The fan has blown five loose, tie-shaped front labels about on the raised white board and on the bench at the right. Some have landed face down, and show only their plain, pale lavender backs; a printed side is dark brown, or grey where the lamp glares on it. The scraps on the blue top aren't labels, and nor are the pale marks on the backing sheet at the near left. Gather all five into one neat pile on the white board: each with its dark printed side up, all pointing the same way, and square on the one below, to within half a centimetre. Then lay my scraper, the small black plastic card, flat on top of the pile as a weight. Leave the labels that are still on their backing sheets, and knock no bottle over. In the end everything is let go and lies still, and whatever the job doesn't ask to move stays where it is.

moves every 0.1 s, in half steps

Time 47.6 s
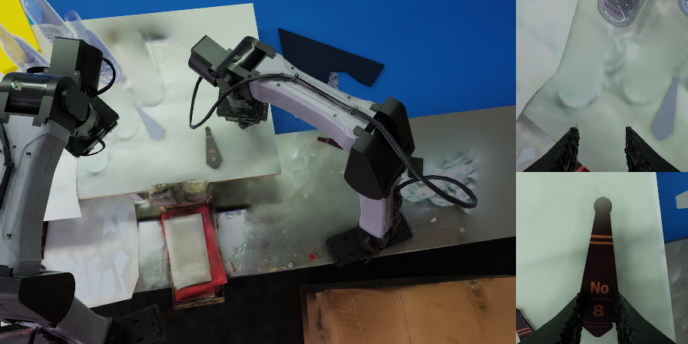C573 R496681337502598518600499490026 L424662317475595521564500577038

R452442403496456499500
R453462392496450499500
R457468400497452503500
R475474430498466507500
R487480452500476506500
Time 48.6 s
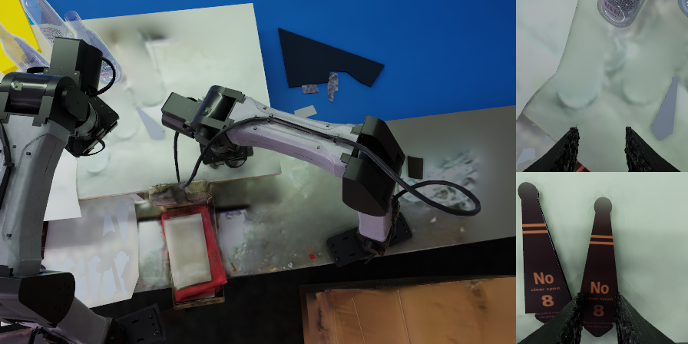C573 R489687316505599515598492518026 L424662317475595521564500577038

R480466493505494517500
R482462494505494517500
R484458496502494516500
R484458496502494516500
R484458496502494516500
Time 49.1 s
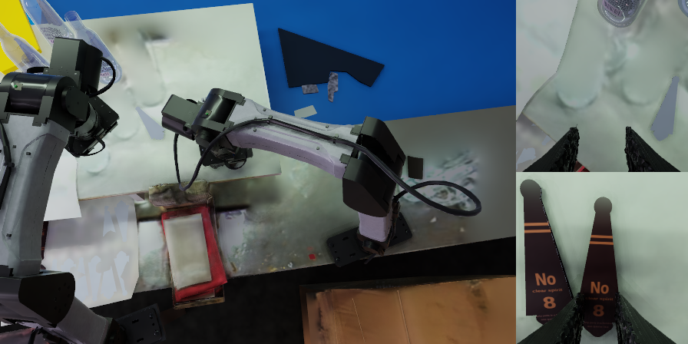C573 R488687316504599515598493518026 L424662317475595521564500577038

R484458496502494516500
R486460495504494514500
R489470497503496510500
R491482498502496506500
R492492502
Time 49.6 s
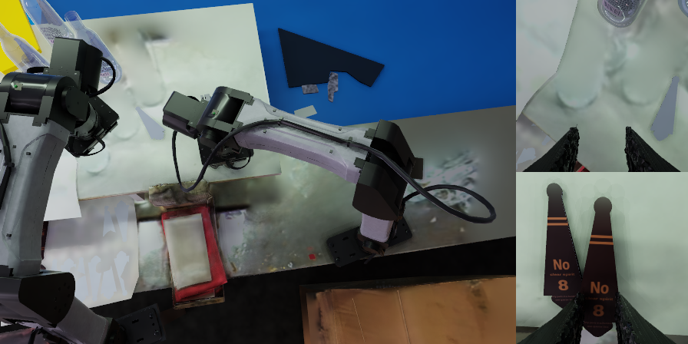C573 R487683315498599516598498521026 L424662317475595521564500577038

R495494503
R495496503
R497498503
hold
hold
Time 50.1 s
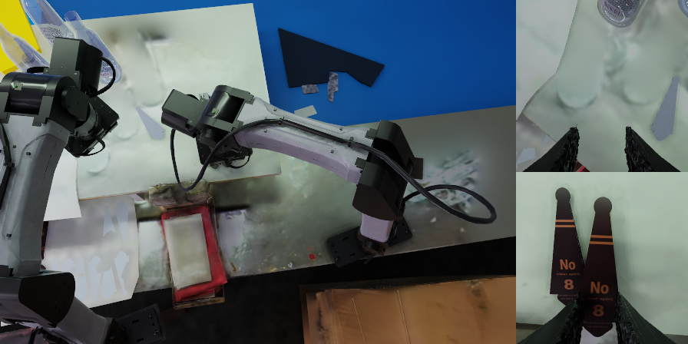C573 R486682315497599516598500521026 L424662317475595521564500577038

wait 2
R482502503
R464502505499496498500
R456504505499494498500
R467522498496492491500
R490538494494494485500
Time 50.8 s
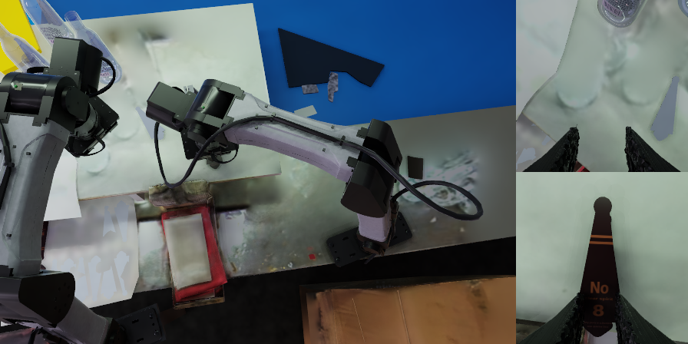C573 R478678317490598519597505524026 L424662317475595521564500577038

R504542493494496485500
R512542491494498485500
R512544491495498487500
R512546491495500487500
R512550491495500487500
R514548490495500487500
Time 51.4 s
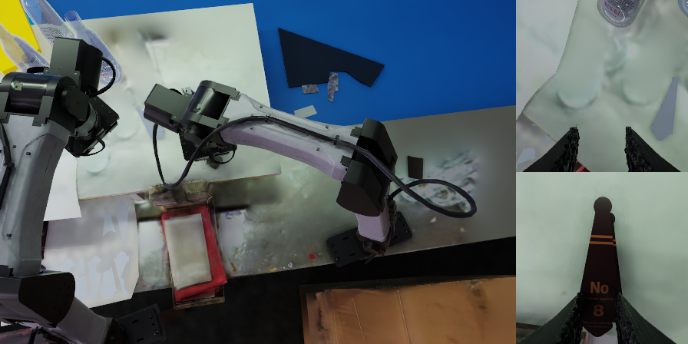C573 R478680317492598518597504524026 L424662317475595521564500577038

R514546492495500487500
R511542493495500487500
R509540494495500489500
R509540494495500489500
R509540494495500489500
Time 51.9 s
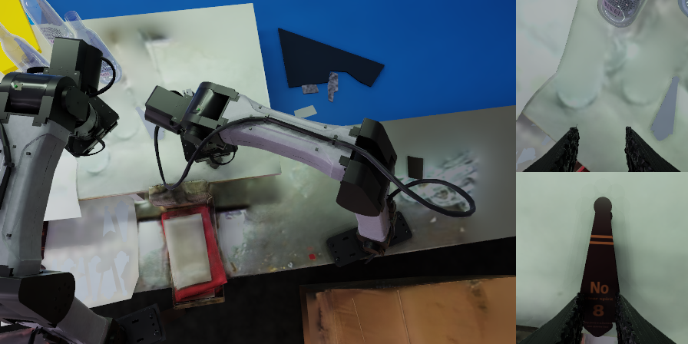C573 R479681317494598518597502524026 L424662317475595521564500577038

R509536494495500489500
R505524495496500493500
R501510498
hold
hold
hold
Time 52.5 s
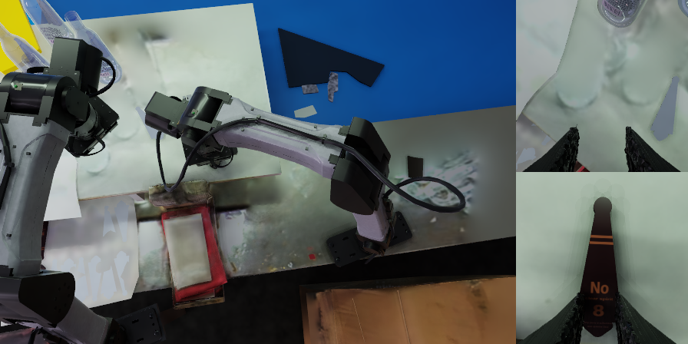C573 R479685316497599516597499525026 L424662317475595521564500577038

R502498499500500500518
R502500499500500500518
R500498500500500500512
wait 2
R498496501
R498484501
R498472501
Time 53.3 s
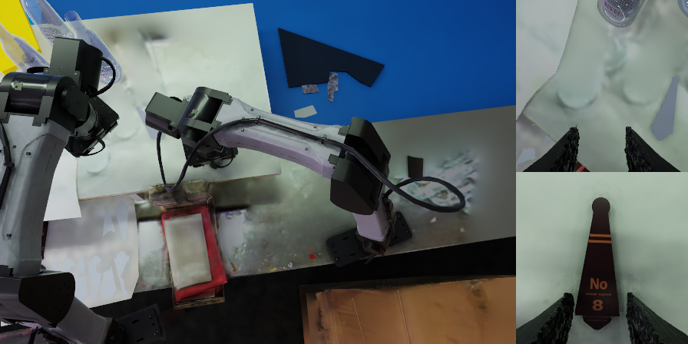C573 R479685316498599516597498525043 L424662317475595521564500577038

R496450501
R498432501
R500434515495512514500
R503448528489524521500
R503462551480542540508 L510492508500502500500
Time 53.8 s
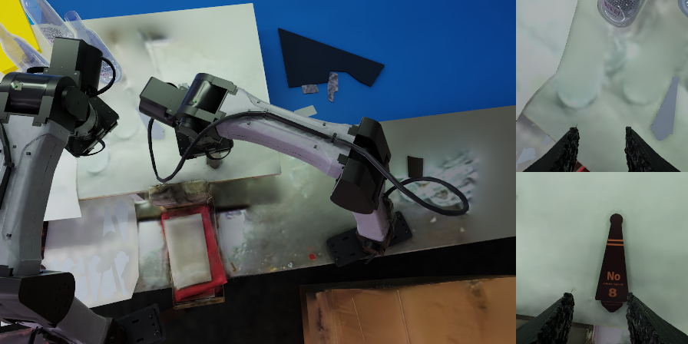C573 R476677318490599514598507521044 L424662318475594521564499577038

R498452579477558562508 L519484518500506500500
R496438594478564580508 L546504535498512501509
R486420597483564593505 L570532539494520502509
R487402599486560603507 L593566538490524503511
R490392602489554608505 L597580541492526502506
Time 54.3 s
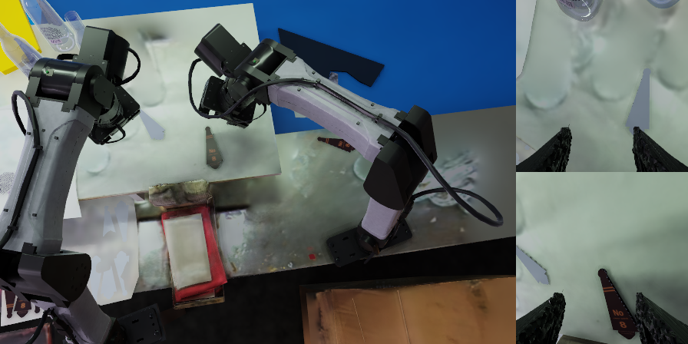C573 R482673335457589511587545477057 L434665325477595523570500571050

R512378602493548614507 L582580538496522501508
R528364600497542616505 L570580538502518499505
R554348581506532618507 L548572525500514500505
R573334564516524618505 L534564518500510500500
R582338530524510605506 L522542513502506499500
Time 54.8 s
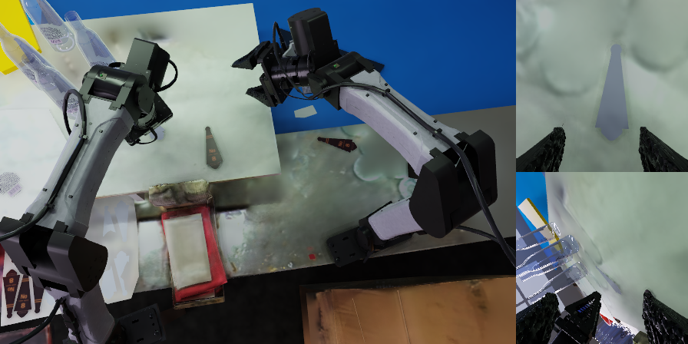C573 R497662352419552527535580451067 L443677330479595524576501565058

R582344505531500593500 L515528509
R560366486533492570500 L514518505
R543386474532488552500 L513516501
R519408477528488534500 L512516499
R508426483525490523500 L512516497
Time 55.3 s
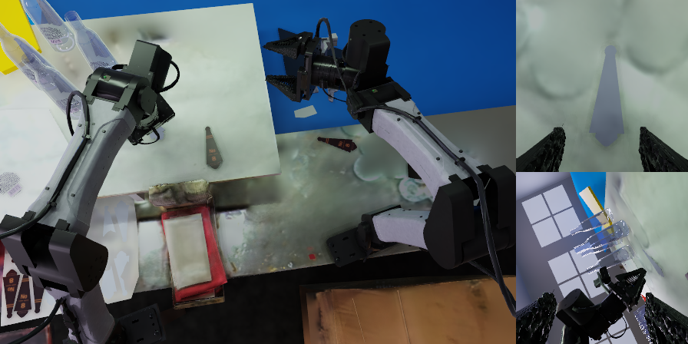C573 R508650352407521531506590457069 L444678331479595525576499565058

R505442488521494515500 L510514497
R506452492517496510500 L506510498
R509458494515498509500 L500506500
R509460494515498509500 L498504501
R507464496512500507500
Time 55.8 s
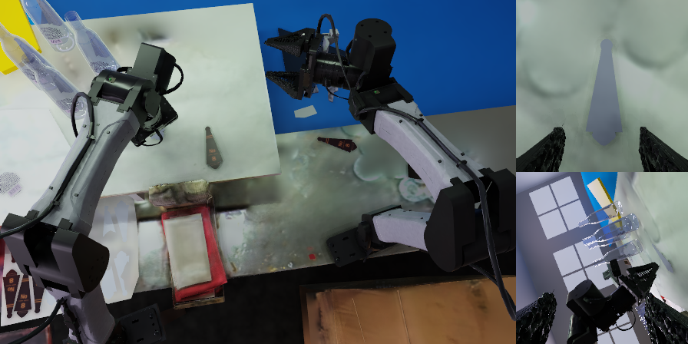C573 R508645351406515530502592462069 L445679330479595525577500564058

R503476497509500504500
R502490499
hold
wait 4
L502506506502502499500
L504512514506502498500
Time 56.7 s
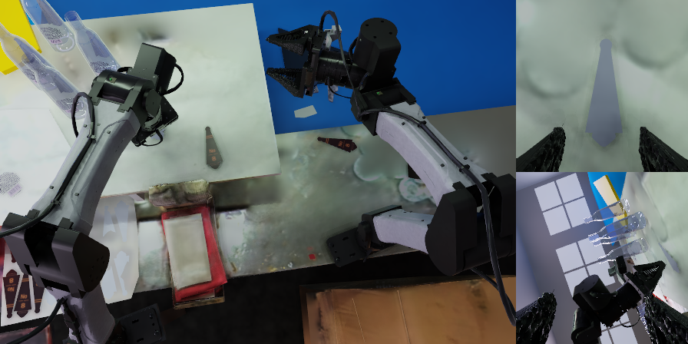C573 R508643350406513531501594465069 L445680331479595525577500563058

L503522512504504499500
L502526508
L501522504502504499500
L501518502
L501506504
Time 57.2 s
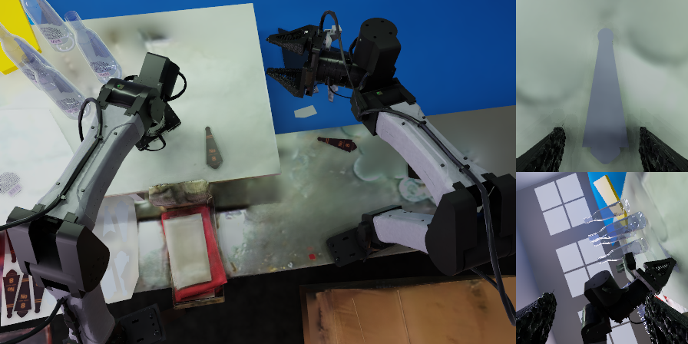C573 R508643350406513531501594465069 L445687330479595524579502562058

L502500506
L502494506
L501496504
L501498502
L500500500
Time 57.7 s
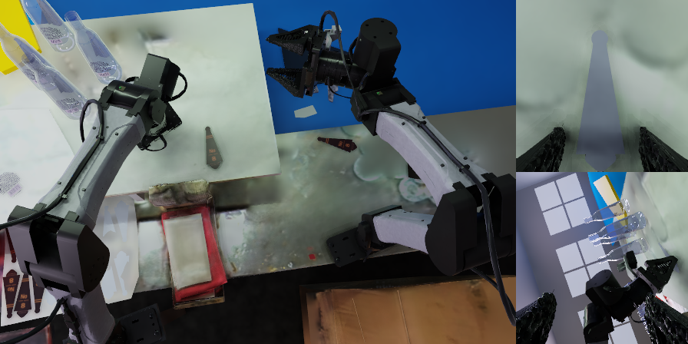C573 R508643350406513531501594465069 L446687331480594526579500561058

L500504500
L499508498
L498514494
L498520492498500499500
L498520492
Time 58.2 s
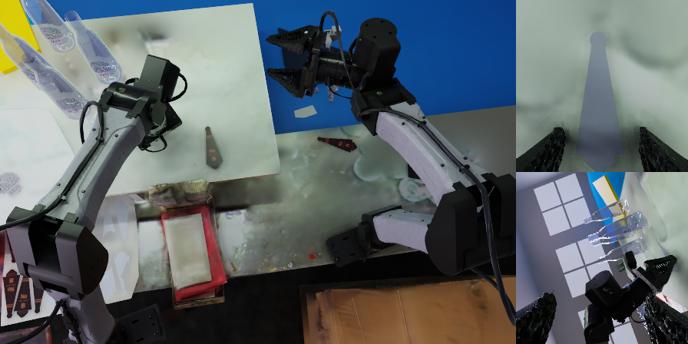C573 R508643350406513530501593464069 L446687332480594527579499561058

L500520492
L502520491
L502520491
L502520491
L502520491
L502520491
L502520491
L502520491
L502520491
L502520491
L502520491
L502520491
L502518491
L502516491
L502516491496500499495
L502516491496500499495
L502516491495500497492
L502516491495500497492
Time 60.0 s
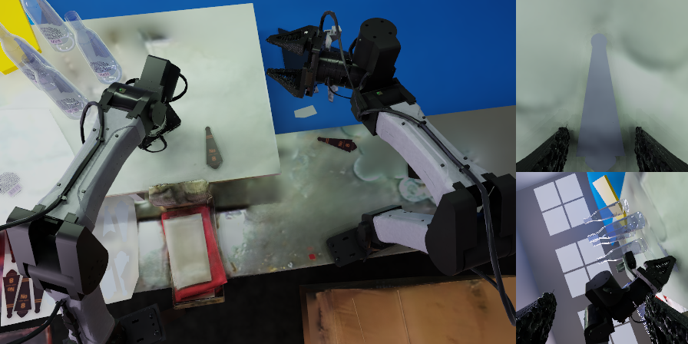C573 R508643350406513530501593464069 L445687332479594528579500561050

L502516491495500497492
L504516491495500497492
L504516491495500495492
L504516491493500496492
L506514490493500498492
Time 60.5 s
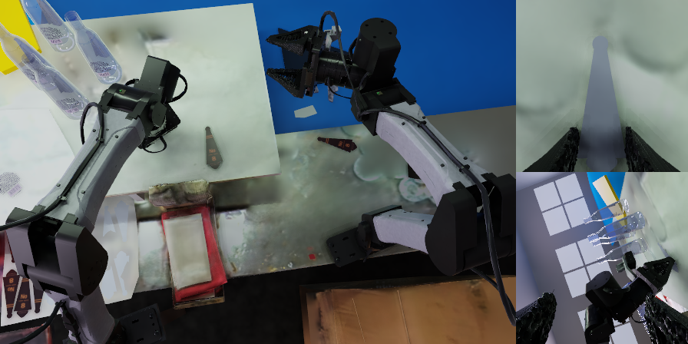C573 R508643350406513530501593464069 L445687332478593528579500561036

L506514490493500496492
L506514490493500496492
L504514491493500496492
L506514490493500496492
L506514492495500495492
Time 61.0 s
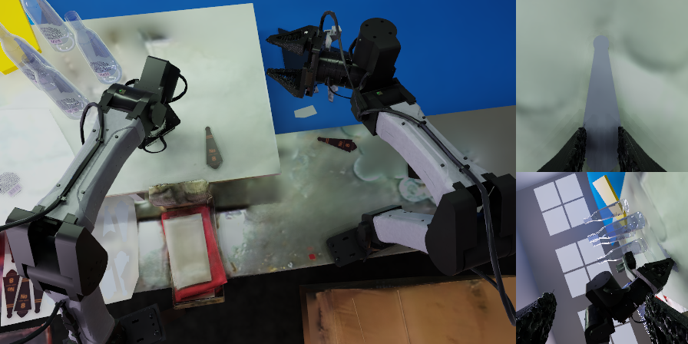C573 R508643350406513530501593464069 L445687332478593528579500561027

L506514492495500495495
L506514492495500495495
L506500492493500496506
L506486492493500496500
L506462492495500495500
L505440495
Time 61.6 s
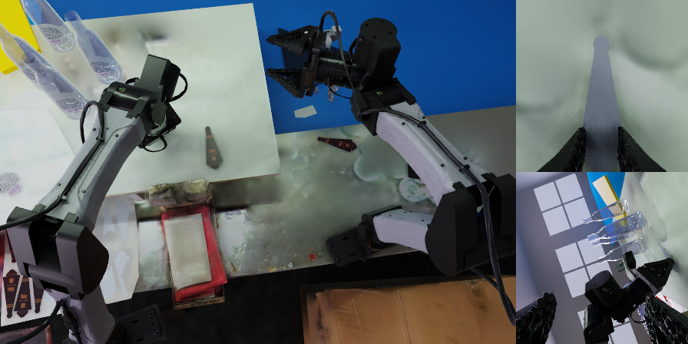C573 R508643350406513530501593464069 L446687332480594527580500561027

L523420502505496480500
L538410511516490465500
L569408525529484439500
L592400536538478416500
L611374554547480397500
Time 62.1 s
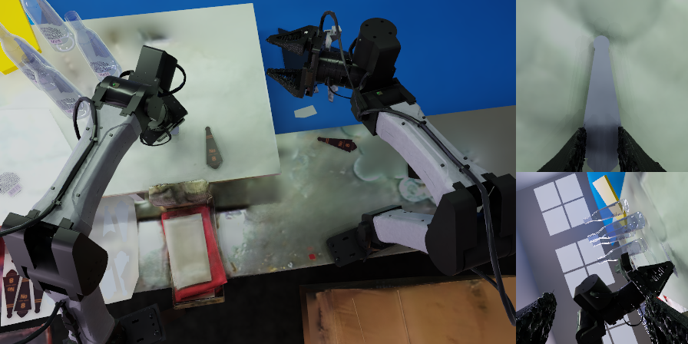C573 R508643350406513530501593464070 L457682333504595530573477564027

L623350567554482384500
L631328575557492378500
L635316574554500374500
L637300563552516375500
L633286550550528375500
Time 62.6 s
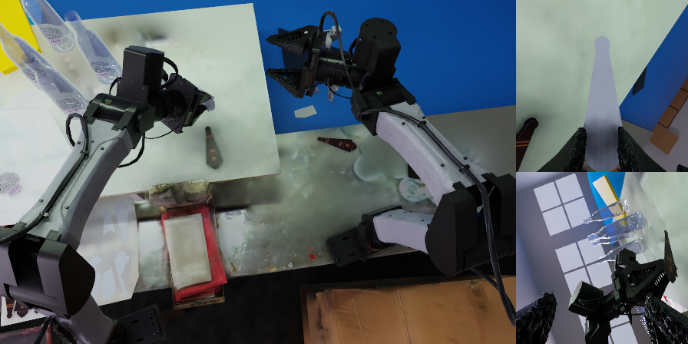C573 R508643350406513530501593464070 L479669342558567546536428559027

L615288530547540386500
L601296513545550397500
L573334504539546421500
L551380497530542442500
L526416495522528465500
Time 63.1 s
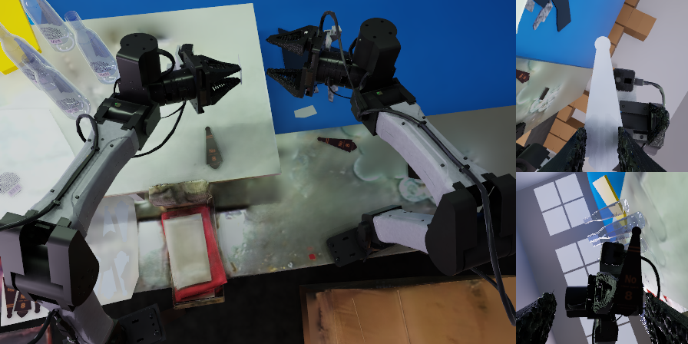C573 R508643350406513530501593464070 L496650344591523535505410544027

L510428497519516478500
L500430500519508485500
L497434503520504489500
L495440503518502491500
L493446504516502492500
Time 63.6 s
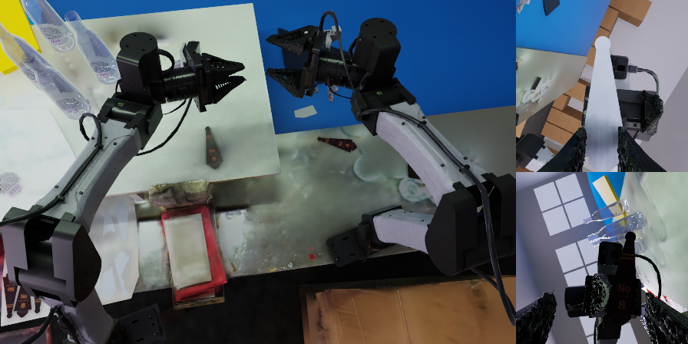C573 R508643350406513530501593464070 L497647343594516531502409542027

L493450504515500494500
L495458503511500495500
L499464502510500497500
L500470500508500498500
L499480498
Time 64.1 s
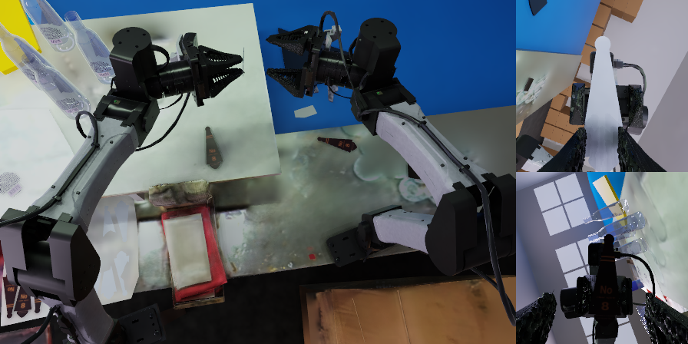C573 R508643350406513530501593464070 L496642344594512531500407537027

L499490498
L499492498
L499492498
L499492498
L499494498
L499494498
L499496498
L499496498
L499496498
L499496498
L499496498
L499496498
hold
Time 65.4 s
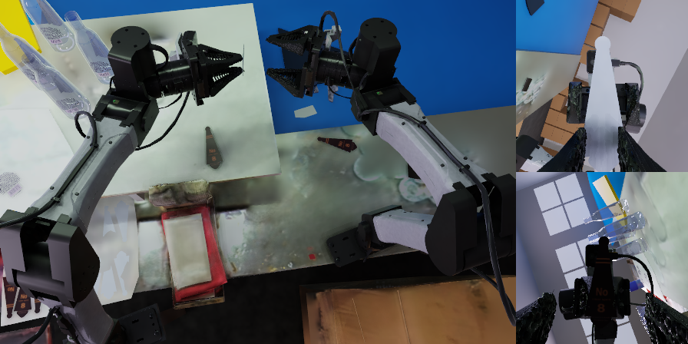C573 R508643350406513530501593464070 L496641344594512531500407536027

hold
L500504500
L500504500
L500504500
R489500499 L500504500
R479498499498500501500 L500504500
R467498498496500499500
R458498499
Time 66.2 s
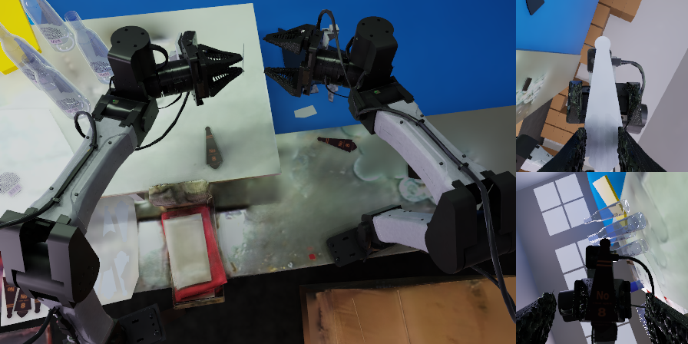C573 R506642351406513530502594465070 L496641344594512531500407536027

R454500498494502500500
R457504501492506500500
R459504502490506501500
R464502503492506500500
R472500503492506500500
